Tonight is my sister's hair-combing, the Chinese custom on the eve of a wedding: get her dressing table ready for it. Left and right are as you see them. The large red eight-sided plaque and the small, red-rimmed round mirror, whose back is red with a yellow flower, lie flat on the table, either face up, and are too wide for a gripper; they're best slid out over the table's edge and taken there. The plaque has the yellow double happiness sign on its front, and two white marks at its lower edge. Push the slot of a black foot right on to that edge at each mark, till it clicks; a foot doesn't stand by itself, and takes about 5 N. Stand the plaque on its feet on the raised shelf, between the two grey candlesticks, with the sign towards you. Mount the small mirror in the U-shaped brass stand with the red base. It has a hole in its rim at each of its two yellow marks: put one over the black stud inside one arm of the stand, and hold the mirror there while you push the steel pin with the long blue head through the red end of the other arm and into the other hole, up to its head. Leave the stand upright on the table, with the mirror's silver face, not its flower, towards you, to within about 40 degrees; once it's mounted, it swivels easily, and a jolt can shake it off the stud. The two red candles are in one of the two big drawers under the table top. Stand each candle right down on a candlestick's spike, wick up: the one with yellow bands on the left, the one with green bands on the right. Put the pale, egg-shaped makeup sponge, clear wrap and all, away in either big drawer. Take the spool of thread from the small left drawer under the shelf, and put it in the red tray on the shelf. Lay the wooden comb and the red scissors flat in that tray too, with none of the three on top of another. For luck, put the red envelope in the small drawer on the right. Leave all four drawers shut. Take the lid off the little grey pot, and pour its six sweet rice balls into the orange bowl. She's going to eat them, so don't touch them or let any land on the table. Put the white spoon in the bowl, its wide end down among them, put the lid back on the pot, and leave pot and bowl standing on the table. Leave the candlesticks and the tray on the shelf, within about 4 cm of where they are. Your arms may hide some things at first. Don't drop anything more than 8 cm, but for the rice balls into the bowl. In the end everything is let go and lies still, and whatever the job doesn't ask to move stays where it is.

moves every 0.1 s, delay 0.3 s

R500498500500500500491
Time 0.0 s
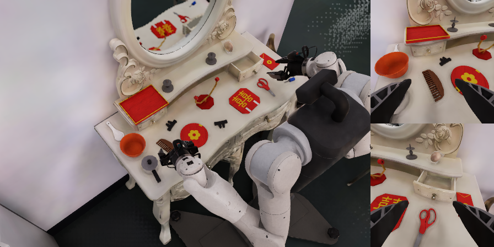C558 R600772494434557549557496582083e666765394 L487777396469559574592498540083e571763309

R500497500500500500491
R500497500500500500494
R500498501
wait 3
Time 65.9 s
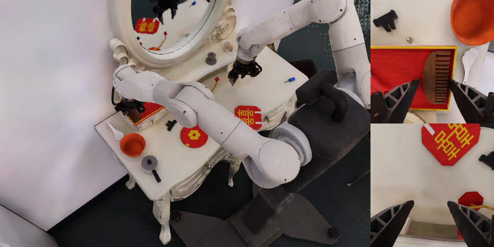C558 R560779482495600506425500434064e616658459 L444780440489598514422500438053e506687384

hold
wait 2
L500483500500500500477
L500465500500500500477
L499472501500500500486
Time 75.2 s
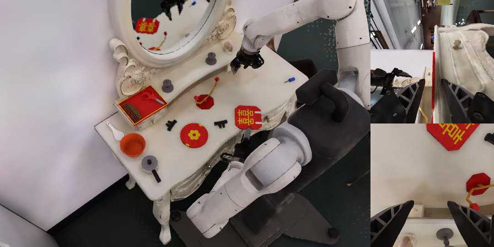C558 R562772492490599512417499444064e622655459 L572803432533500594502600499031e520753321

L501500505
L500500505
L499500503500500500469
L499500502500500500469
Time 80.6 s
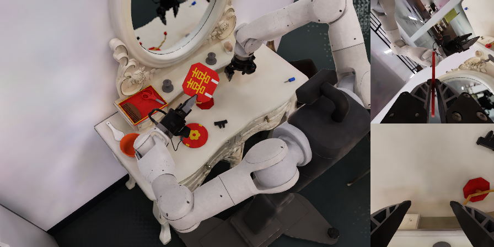C558 R558778483501600506413503450074e614661460 L511733428565474572472580554005e499721316

R493509480496501497500e491512500
R497502496
hold
hold
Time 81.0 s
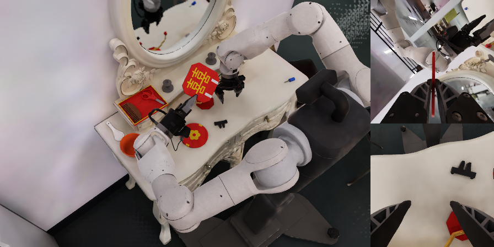C558 R551788462514598489411507454074e602673461 L511733428565474572472580554005e499721316

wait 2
R495502495497502500500e499506502
R486506482490508499500e496521506
R477510467482513498500e493538509
R474510460477516497500e493548509
R477508464477515497500e495547506
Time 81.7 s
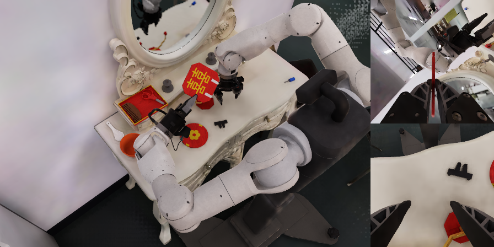C558 R549789460514598485410506457074e601677461 L511733428565474572472580554005e499721316

R485505477484510498500e497533503
R493503491493505499500e499515501
R498500497
hold
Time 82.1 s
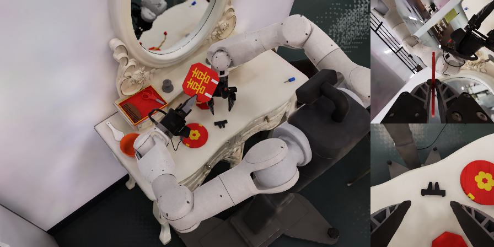C558 R541791446512588455403501475074e599691464 L511733428565474572472580554005e499721316

hold
hold
hold
R500504497
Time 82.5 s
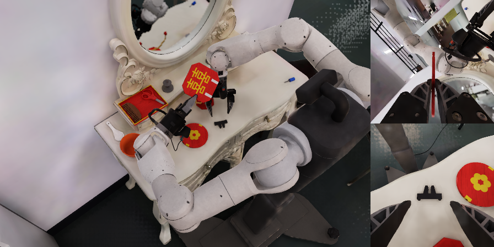C558 R540792445512587451403500477074e599695464 L511733428565474572472580554005e499721316

R501509495499499500500
R503511494
R502511495498500499500
R502510496
R503509497
R503508497
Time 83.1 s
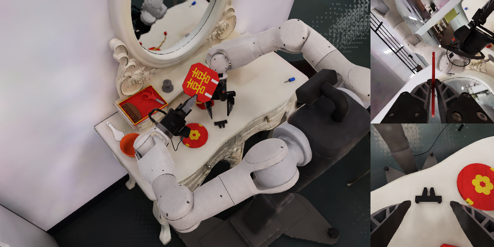C558 R540794443512586450403500477074e599696464 L511733428565474572472580554005e499721316

R503508497499499499500
R503508496
R502507497
R501504499
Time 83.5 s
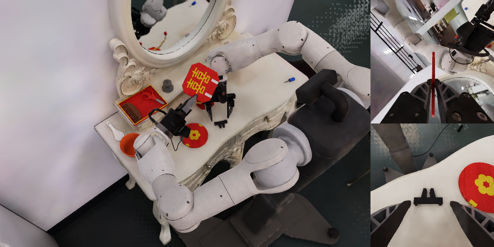C558 R540797442512585449403500477074e598698464 L511733428565474572472580554005e499721316

R502504499
R502505498
R502507497
R503507497
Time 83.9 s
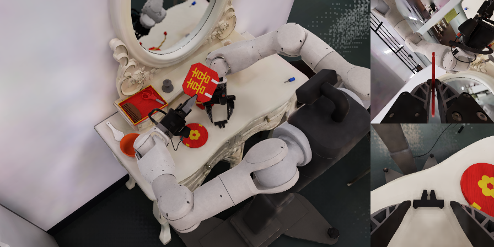C558 R541799441512585448403500477074e598700464 L511733428565474572472580554005e499721316

R503506497
R503506498
R503506497
R502506497
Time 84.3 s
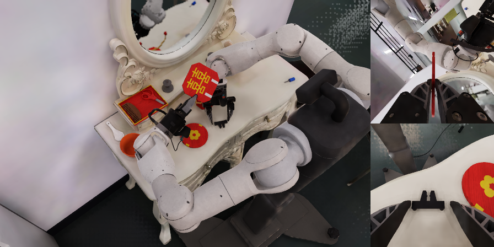C558 R541800440512585448403500477074e597700463 L511733428565474572472580554005e499721316

R502506497
R502505498500500500460
R502503500500500500460
R502502500500500499460
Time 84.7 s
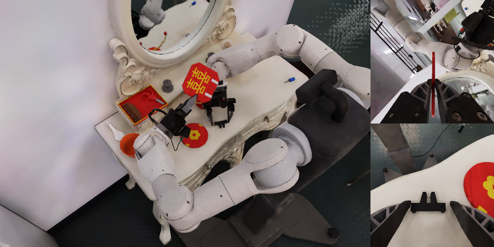C558 R541802439512585448403500477074e597701463 L511733428565474572472580554005e499721316

R502502501500499499460
R502502500500499500460
R502502500500500500460
R502502500
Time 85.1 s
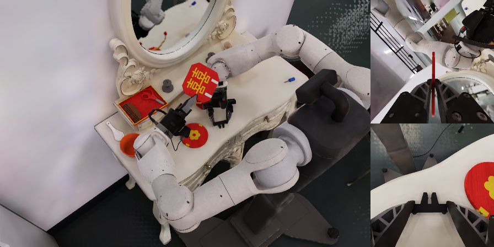C558 R541802438512585448403500477059e597701463 L511733428565474572472580554005e499721316

R502502500
R502502500
R502502500
R502502500
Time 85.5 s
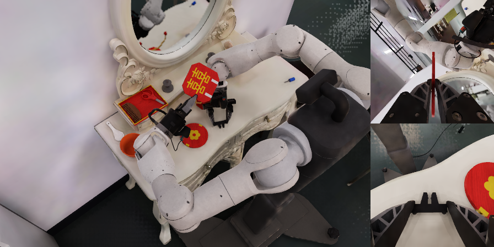C558 R541802439512585448403499477059e598700464 L511733428565474572472580554005e499721316

R502502500
R501502500
R501502500
R502481499500501499490
R502461498500502499490
R500461496497509499490
R501475492494515497490
R505484491492517496490
R503483490492516496490
R503483490492516496490
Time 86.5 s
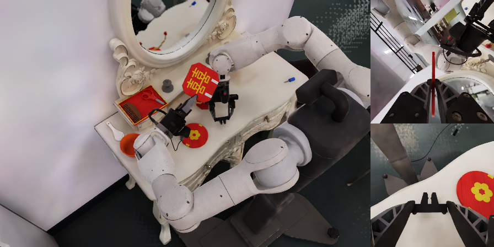C558 R542791437509583444401502486059e602694466 L511733428565474572472580554005e499721316

R502483490492516497490
R503483491491516497490
R502482491490516497490
R501482491490516496490
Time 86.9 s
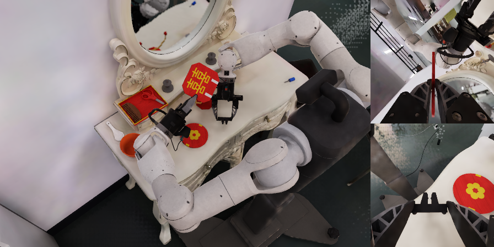C558 R544785433499575434401508511059e609692470 L511733428565474572472580554005e499721316

R501482491490515496490
R501482492489515497490
R501481493489515497490
R500481493489515497490
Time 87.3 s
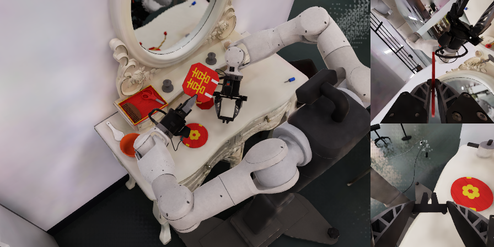C558 R545778430487566426407517532059e618691473 L511733428565474572472580554005e499721316

R499480493489515497490
R498480493488515497490
R497479493488514498490
R496479494488514498490
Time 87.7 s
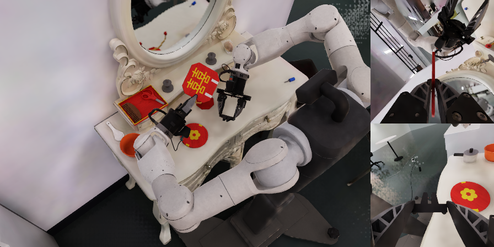C558 R545771427472555421418529549059e628691476 L511733428565474572472580554005e499721316

R495479494488514497490
R495479494487514497490
R495478494487514497490
R494478495487514497490
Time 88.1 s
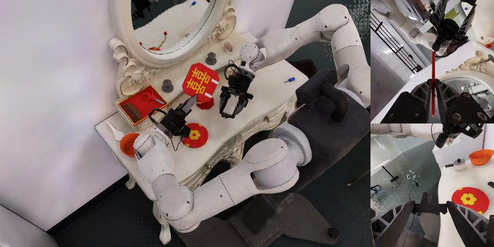C558 R544763425457542420431542559059e637692477 L511733428565474572472580554005e499721316

R494477495487513498490
R494477496487513498490
R494477497487513497490
R494477497487513497490
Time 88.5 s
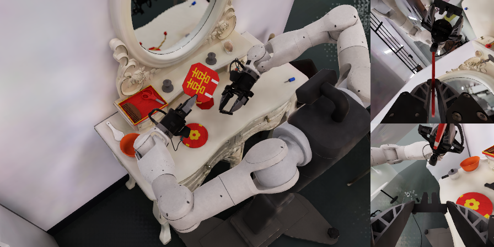C558 R541756423444532424445555563059e644693477 L511733428565474572472580554005e499721316

R494477498487513498490
R494476498486513498490
R494476499486513498490
R497485498492507499490
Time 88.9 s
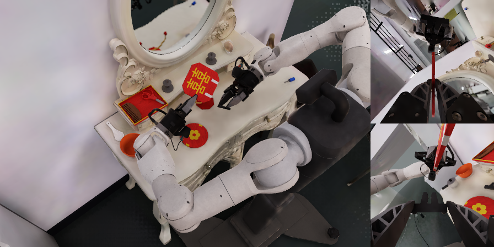C558 R538746422429520432462570560059e652695476 L511733428565474572472580554005e499721316

R500495498
hold
hold
hold
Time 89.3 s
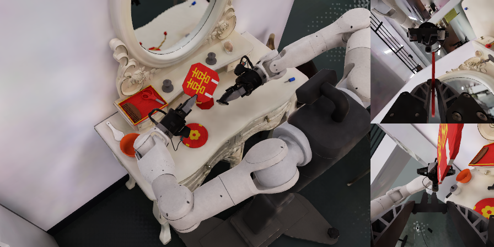C558 R537739422421512440472580554059e656695475 L511733428565474572472580554005e499721316

R498499502
R497500503
R497501504
R497502504
R496502504501500501490
R496502504
R497501504
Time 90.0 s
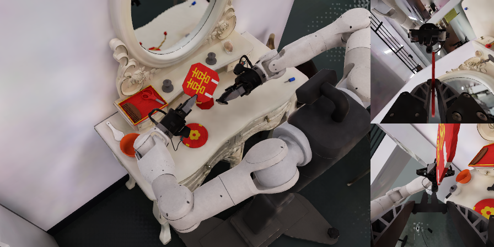C558 R536739423421512440472580554059e656696475 L511733428565474572472580554005e499721316

R497501504
R497501502
R497501502
R497500503
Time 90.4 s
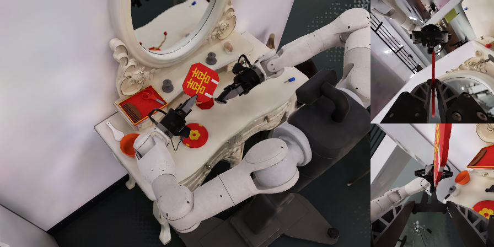C558 R535740425420512441471579554059e654696476 L511733428565474572472580554005e499721316

R496500504
R496501504
R496501504
R496501504
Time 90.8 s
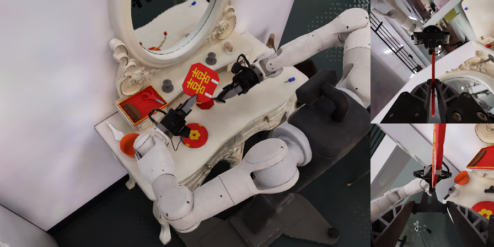C558 R534740426421512441471579554059e653696476 L511733428565474572472580554005e499721316

R497500503
R496499502
R495498501
R495498501
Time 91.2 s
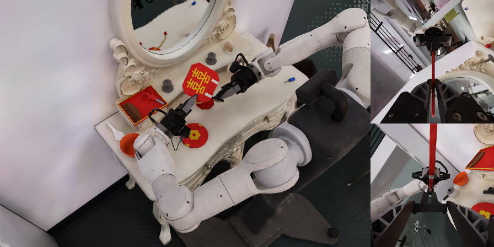C558 R533741427421512441471579554059e652696476 L511733428565474572472580554005e499721316

R495498501
R495497502
R495497502
R495497502
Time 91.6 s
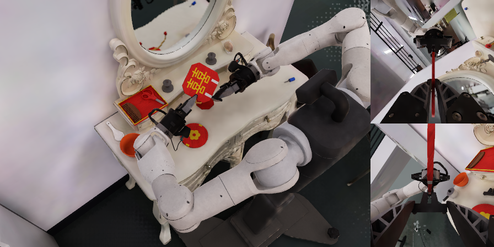C558 R531740427421512440471579554059e651696476 L511733428565474572472580554005e499721316

R495497501
R496498501
R496497502
R495496503
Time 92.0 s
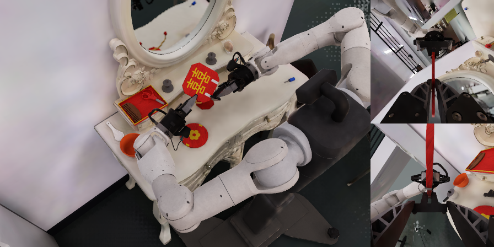C558 R530740428421512440471579554059e650696476 L511733428565474572472580554005e499721316

R494495503
R494496502
R496497502
R496497502
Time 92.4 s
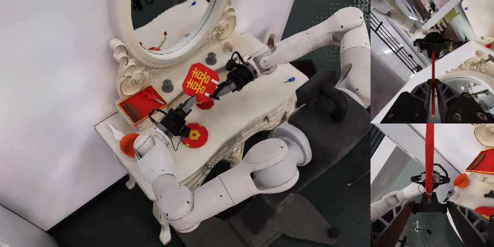C558 R528739428421512440472579554059e649695477 L511733428565474572472580554005e499721316

R495497502
R494496502
R494496502
R495496503
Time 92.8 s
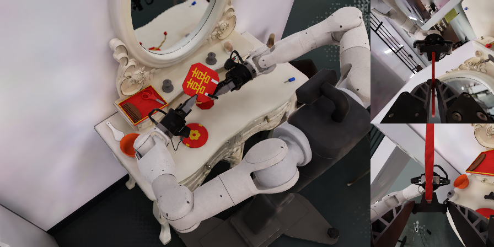C558 R527739428421512440472579554059e647695477 L511733428565474572472580554005e499721316

R495495503 L502501500
R500500500500500500490 L503501500
L503500500
L503500500
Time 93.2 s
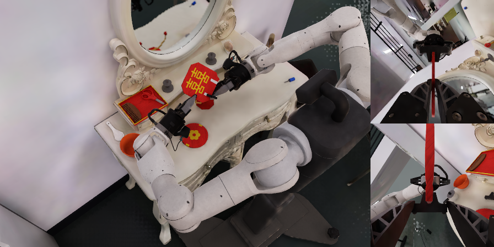C558 R526739428421513440472580554059e646695477 L510733428564475572472580553005e499720316

L503501500
L503501500
R499500500500500500516 L503500500
R499500500500500500516 L503500500
R499500500500500500514 L502501500
L500501500
hold
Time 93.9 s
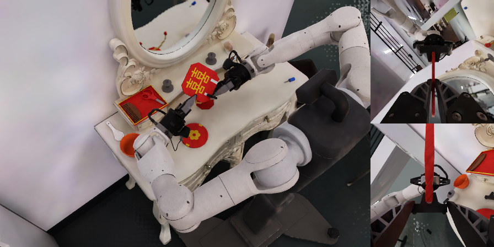C558 R526739428421513440472580554060e646695477 L510733428565475572472580554005e499720316

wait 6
R509502503e509500499
R526505506e525501496
R531507506e529501495
R517504502e516501497
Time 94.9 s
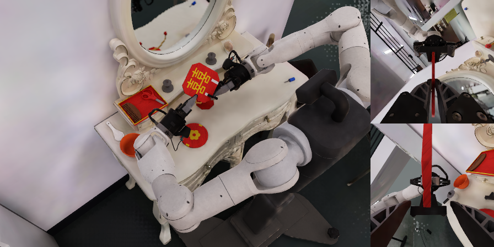C558 R526739428421512440472579554074e647695477 L511733428565475572472580554005e499721316

R505500499
hold
hold
hold
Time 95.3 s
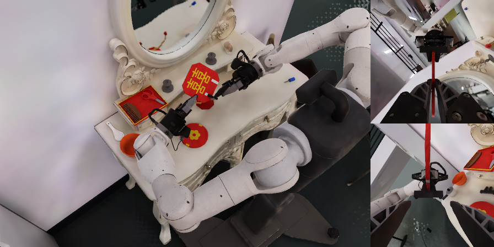C558 R534740430421513440472580554074e654695476 L511734428565475572472580554005e499721316

R507508494499500497500e505503499
R522526479498502491500e517508496
R535537466496503487500e526512493
R533529467495502489500e523511493
R516512482497500494500e511505496
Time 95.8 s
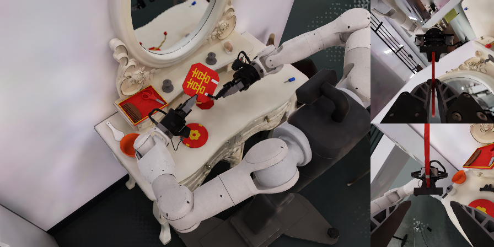C558 R537743429421515441475581554074e656696475 L511734428565474572472580554005e499721316

R504503495
R500500500
hold
hold
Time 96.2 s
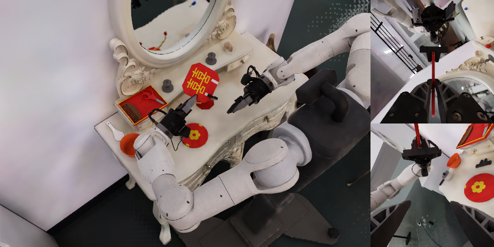C558 R546752420422523442486585551074e663699473 L511734428565474572472580554005e499721316

R498504500501501500500e498501501
R493515500505501497500e489501504
R486529500509501494500e477501507
R480539501514502493500e467502509
R476546502517503492500e459504508
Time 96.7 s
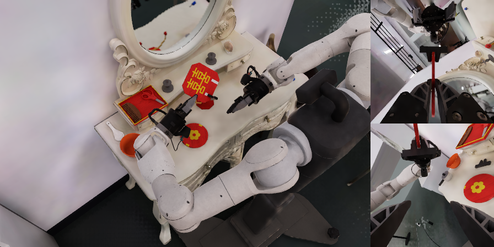C558 R545753420422524442488584552074e661700474 L511734428565474572472580554005e499721316

R473547501518503491500e453505506
R471546501519504492500e449507503
R471540500520504494500e448508500
R473535498518504495500e451508496
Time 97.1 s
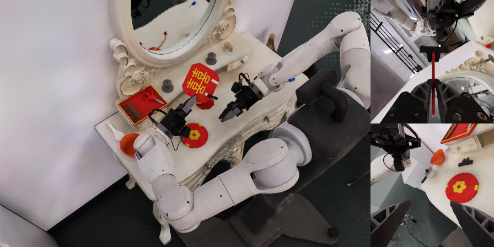C558 R537770421424544453499572569074e648701476 L511734428565474572472580554005e499721316

R474527497516504497500e455508493
R479520496513504498500e462507492
R484513495509503499500e472506493
R490507497505501500500e483504495
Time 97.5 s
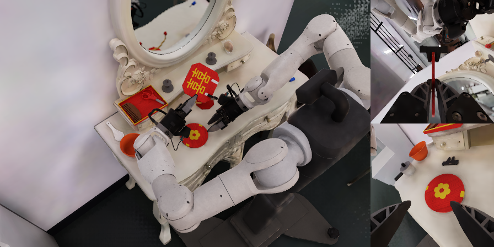C558 R525786421425561473509550586074e628703476 L511734428565474572472580554005e499721316

R496503499e493501498
hold
hold
hold
